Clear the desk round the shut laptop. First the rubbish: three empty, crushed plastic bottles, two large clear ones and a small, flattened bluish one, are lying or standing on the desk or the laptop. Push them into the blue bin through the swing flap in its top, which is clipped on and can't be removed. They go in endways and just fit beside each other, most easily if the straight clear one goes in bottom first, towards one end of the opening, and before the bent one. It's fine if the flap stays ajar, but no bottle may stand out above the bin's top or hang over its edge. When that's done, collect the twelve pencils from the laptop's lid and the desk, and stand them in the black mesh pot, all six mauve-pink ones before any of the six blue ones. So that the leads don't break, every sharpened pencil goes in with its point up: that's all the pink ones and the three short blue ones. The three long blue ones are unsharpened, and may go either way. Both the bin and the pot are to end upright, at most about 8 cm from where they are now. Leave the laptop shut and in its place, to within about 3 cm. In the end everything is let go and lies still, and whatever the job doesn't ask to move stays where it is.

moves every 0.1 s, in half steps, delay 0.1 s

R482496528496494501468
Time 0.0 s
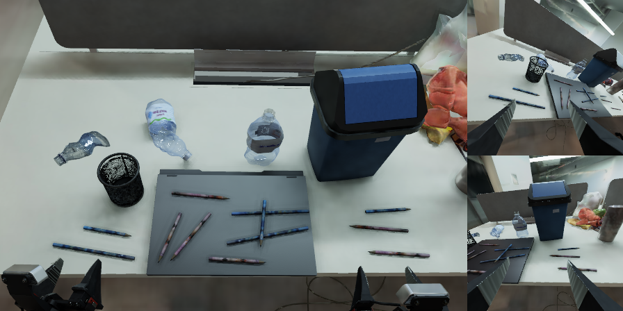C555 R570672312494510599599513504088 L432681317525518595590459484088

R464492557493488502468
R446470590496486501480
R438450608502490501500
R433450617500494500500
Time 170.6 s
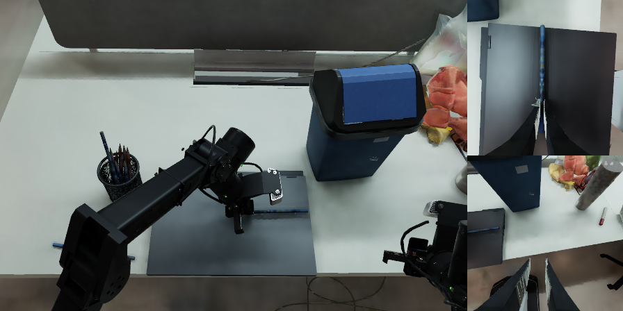C555 R586664319514575565598498481023 L513701354543590502502501400007

L402384539568548517495
L395390547571550522495
L396398545568550531495
L397396543566550535495
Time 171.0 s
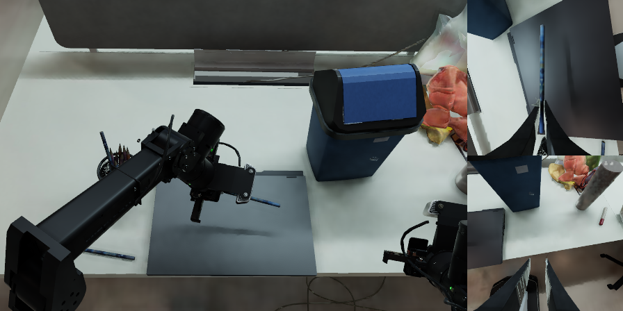C555 R586664319514575565598498481023 L494682359535591523473533410007

L399394538562548542495
L396394539561546546495
L392394537554542552495
L393394536550540557495
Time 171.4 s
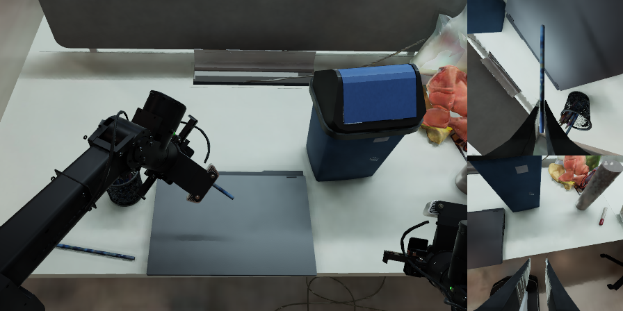C555 R586664319514575565598498481023 L473663366520585548435548442007

L391394535545536562495
L392392533541534565495
L388400532536530569495
L383406532532528574495
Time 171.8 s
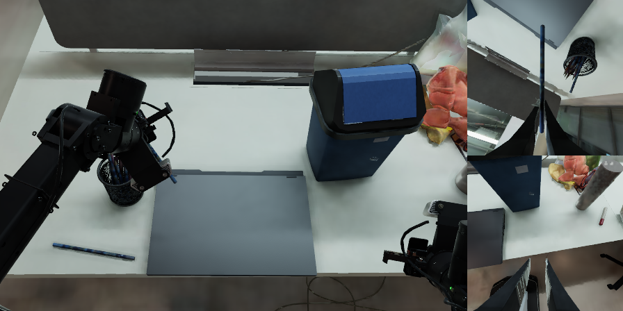C555 R586664319514575565598498481023 L457649371503578562411531466007

L400432527524522565495
L420454524519516555495
L454470516514508532495
L482474509510504514495
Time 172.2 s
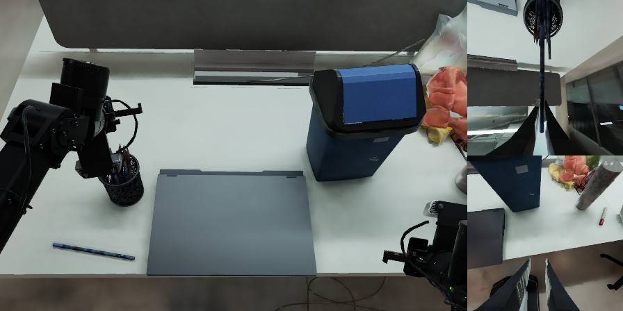C555 R586664319514575565598498481023 L439642375483569571402496480007

L494474504509500503495
L495476503508498501495
L495476503509498499495
L497476503509500499495
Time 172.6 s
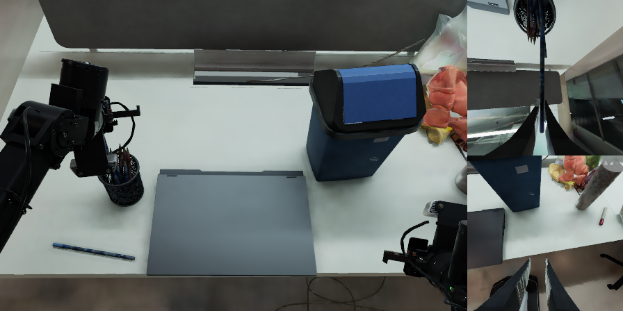C555 R586664319514575565598498481023 L439641375483568571402495481007

L497478503508500501495
L497488503
L497494501
hold
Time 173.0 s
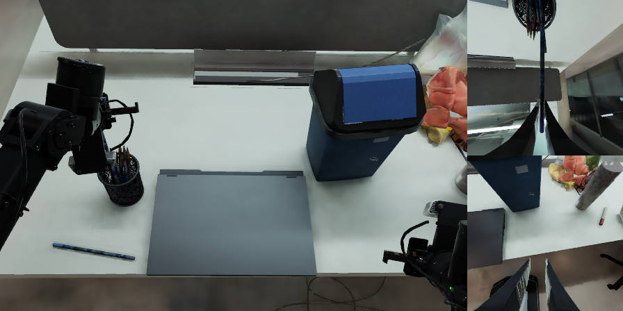C555 R586664319514575565598498481023 L439639376483566573402496481007

hold
hold
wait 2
L500528500
L502556501
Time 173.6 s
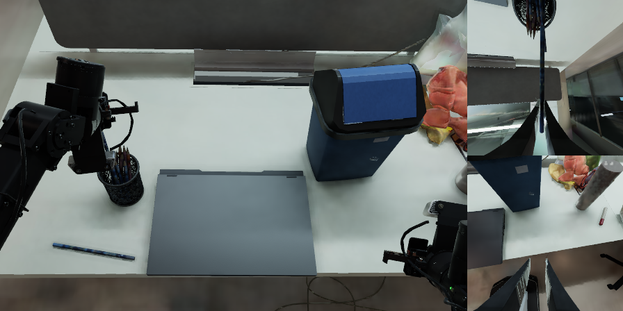C555 R586664319514575565598498481023 L439639375483565574402496481007

L501580503
L501584504
L503582505
L503582505
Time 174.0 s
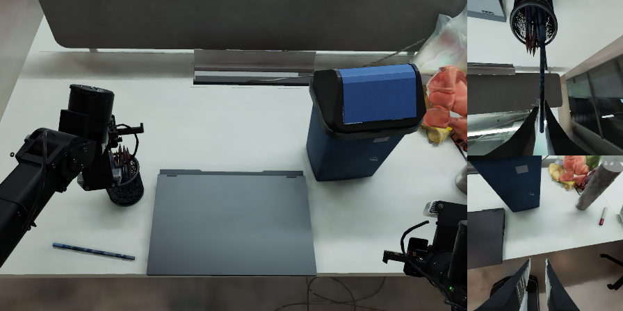C555 R586664319514575565598498481023 L439654375483566573402495481007

L503584505
L503584505
L503570505
L504562506
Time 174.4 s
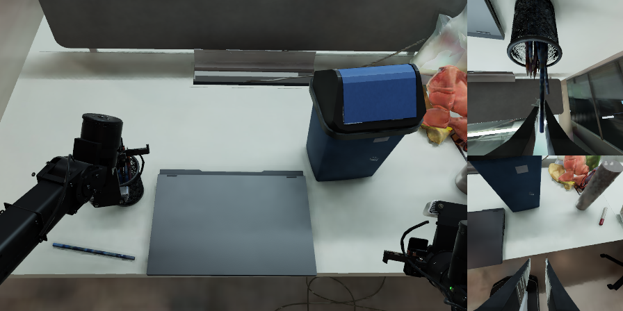C555 R586664319514575565598498481023 L439669375483565574402495481007

L505538504
L504520501
L502508501
L503510499
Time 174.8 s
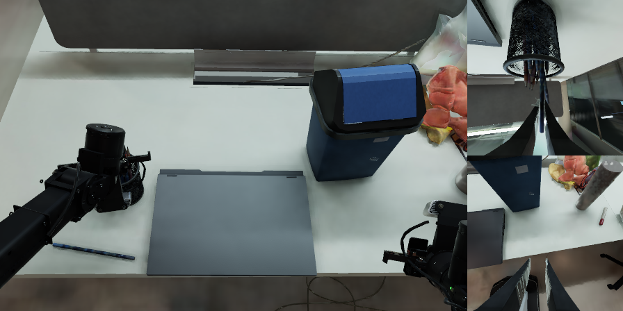C555 R586664319514575565598498481023 L439674376482564574402496481007

L504510499
L504510499
L503508499
L501506498
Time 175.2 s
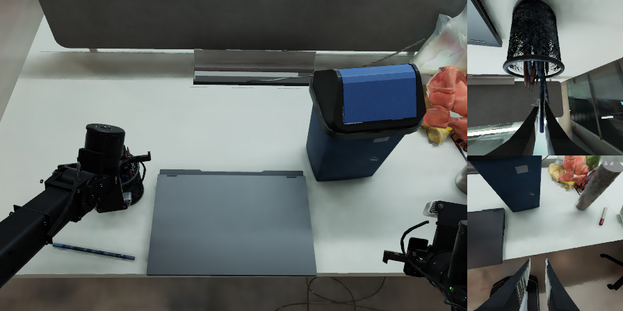C555 R586664319514575565598498481023 L439674376483565574402496481007

L500506500
hold
hold
hold
